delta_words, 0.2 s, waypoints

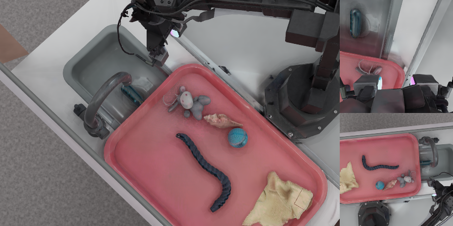R -1 748 299, 23 96 -14, 50 1 87, 39. Camera 909, 0 98 21, 100 0 0

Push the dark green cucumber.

R left 101 down 10 near 12 tipnear 5 cw 10 tipright 8
